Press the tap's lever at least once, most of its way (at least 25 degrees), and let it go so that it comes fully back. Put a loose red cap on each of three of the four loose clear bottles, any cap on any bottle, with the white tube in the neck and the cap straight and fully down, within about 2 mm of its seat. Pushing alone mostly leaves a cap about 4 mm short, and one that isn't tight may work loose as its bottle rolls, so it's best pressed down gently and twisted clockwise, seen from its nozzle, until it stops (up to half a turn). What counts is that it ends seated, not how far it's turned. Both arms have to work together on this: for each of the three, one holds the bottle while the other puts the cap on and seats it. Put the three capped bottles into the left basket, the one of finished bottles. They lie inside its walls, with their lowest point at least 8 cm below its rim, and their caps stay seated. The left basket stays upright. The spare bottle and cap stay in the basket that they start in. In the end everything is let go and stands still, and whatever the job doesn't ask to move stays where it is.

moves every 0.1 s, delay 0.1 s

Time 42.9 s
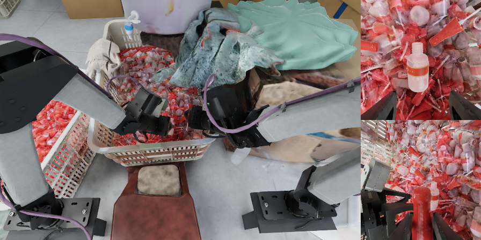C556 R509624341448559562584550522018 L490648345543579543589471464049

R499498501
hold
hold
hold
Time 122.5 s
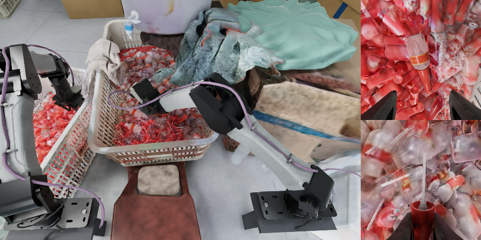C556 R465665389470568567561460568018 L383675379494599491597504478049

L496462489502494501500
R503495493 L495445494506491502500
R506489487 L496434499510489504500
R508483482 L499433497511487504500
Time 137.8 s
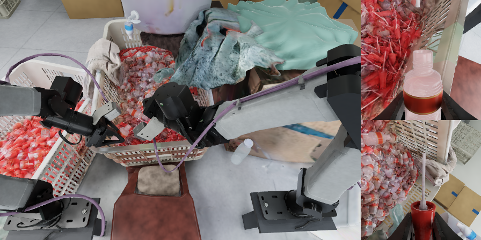C556 R477610341440543567438422494018 L458628320573568505538466414029

L500500503
L500500503
L500500502
hold
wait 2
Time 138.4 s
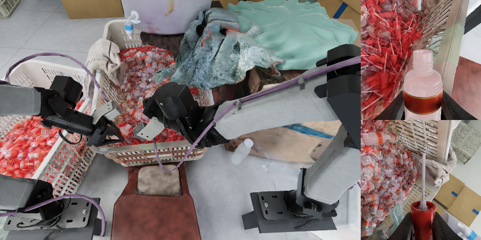C556 R477610341440543567438422494018 L458628321573568506538467414029

hold
R500499499501501499490 L501500501
R500499498502501499490 L502498503
R501498498503502499490 L504496505
R500497497503502499490 L506496505
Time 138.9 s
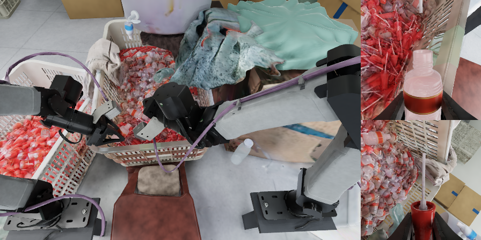C556 R477610341440543568437422494018 L458627322573568506538467414029

R500497498504502498490 L506497503
R501498499503502499490 L505498503
R501498500503502499490 L505497504
L504498504
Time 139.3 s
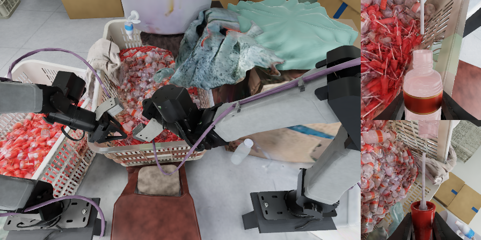C556 R477610340442542570437423494018 L461625323574567506538466414029

L502500503
L500502501
L499503500
L500503500
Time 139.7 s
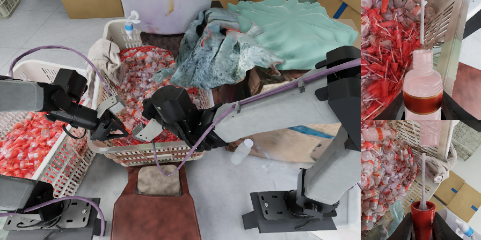C556 R478609340443541571436423493018 L461624323574567506538466414029

L500502500
L499502500
hold
hold
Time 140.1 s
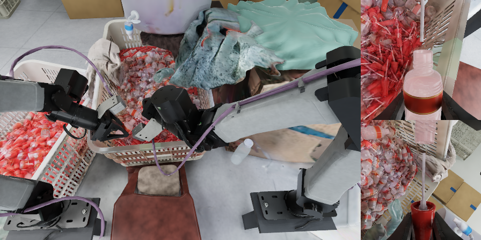C556 R477609340442541571437423493018 L461625323573568506539467414029

hold
hold
L502498502
L503496503
L505495504
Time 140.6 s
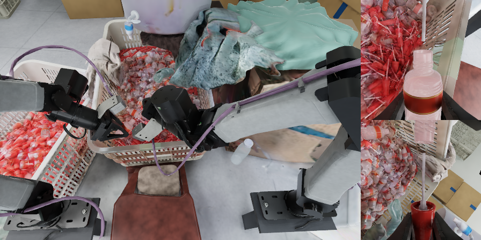C556 R477609340442541571437423493018 L461624324572569507539468414029

L505495503
L506496502
L506496503
R495505497499499499490 L505498501
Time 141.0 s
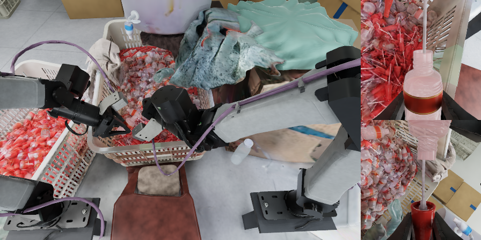C556 R477609340442541571437423493018 L463622326573568507538468413029

R489508494498498499490 L502500500
R485511491 L501502498
R485511491 L500502499
R489508493
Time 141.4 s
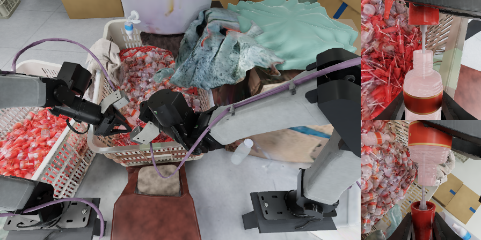C556 R474612338441541569436424492018 L464622326572569507538468413029

R492506495
R493505496
R492506496
R492505496
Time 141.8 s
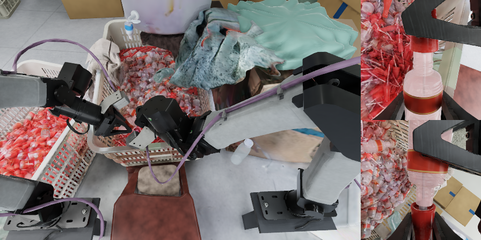C556 R472614336441542570436424492018 L464622325572569506539467414029

R491505496
R491505495
R493504496
R496502498
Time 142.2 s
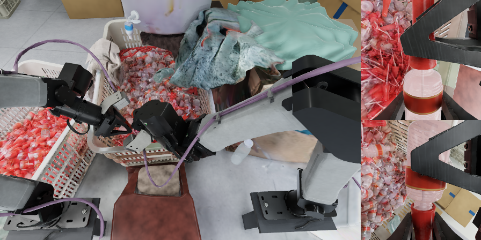C556 R470615335441542570436424492018 L464623325572569506539467414029

R497501499
R497501499
R497501499
R497501498
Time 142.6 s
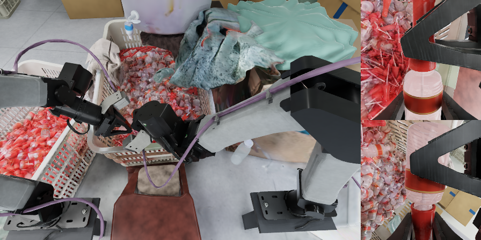C556 R470615335442541570436423492018 L464622325572569506539467414029

R497501498
R497501498
R497501498
R498501499
